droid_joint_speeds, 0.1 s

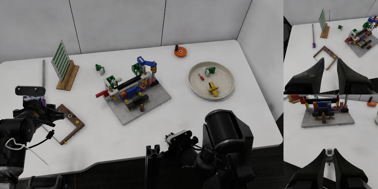R joints 95 108 -8 69 -65 5, 171 -118 66, 81 32 -49, 36 -93 -2, 15. L joints -5 38 -48 -2 58 3, 199 282 295, 71 -10 -70, -13 -99 0, 25. Camera -291 43 1039, 57 -6 -82, -10 -99 0

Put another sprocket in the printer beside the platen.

[0.06, -0.81, -0.26, 0.40, -0.07, -1.18, 1.00, 0.00, 0.00, 0.00, 0.00, 0.00, 0.00, 0.76]
